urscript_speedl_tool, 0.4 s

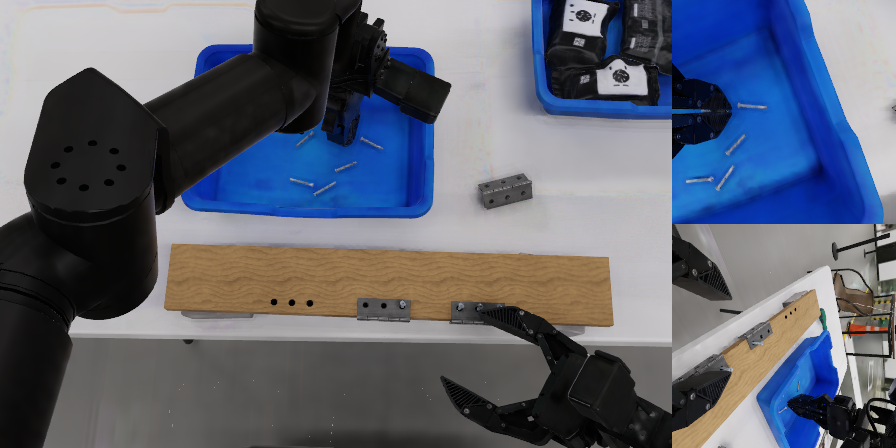R 100 756 87, -73 50 47, 54 0 84, 80. L -34 836 390, -1 100 0, -42 0 -91, 3. Camera 854, -5 95 30, 100 5 0

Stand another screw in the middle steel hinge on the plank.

speedl(in_tool([0.000, 0.000, 0.000, 0.00, 0.00, 0.00]), a=5) # right
rq_move(60) # right
speedl(in_tool([-0.001, 0.000, 0.000, 0.00, 0.00, 0.01]), a=5) # left
rq_move(255) # left
